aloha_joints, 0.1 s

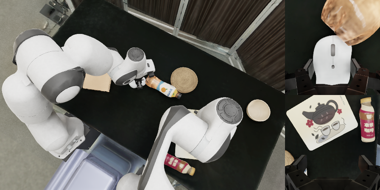R joints 0 -41 -1 -154 1 113 44, 328 -249 293, -1 2 -100, -100 -1 1, 85. L joints -16 16 -1 -146 1 162 -23, 431 116 21, 0 0 -100, -64 -77 0, 57. Camera 120 -135 1124, 23 16 -96, 58 -82 0
[-0.284, 0.284, -0.015, -2.548, 0.020, 2.832, -0.409, 0.68, 0.007, -0.708, -0.013, -2.696, 0.010, 1.980, 0.769, 1.00]

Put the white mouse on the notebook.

[-0.287, 0.276, -0.014, -2.554, 0.017, 2.829, -0.408, 0.20, 0.007, -0.708, -0.013, -2.696, 0.010, 1.980, 0.769, 1.00]
